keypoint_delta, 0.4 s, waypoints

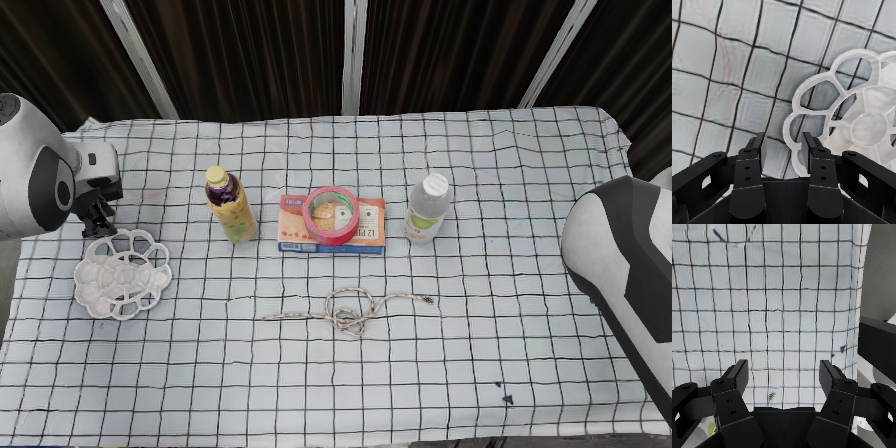R 341 627 203, 0 100 0, 0 0 -100, 63. L -431 818 370, 0 100 0, 29 0 -96, 32. Camera 877, -1 92 40, 100 1 0

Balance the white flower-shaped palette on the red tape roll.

R500500500500500505500500496 L501535501499499495500499505
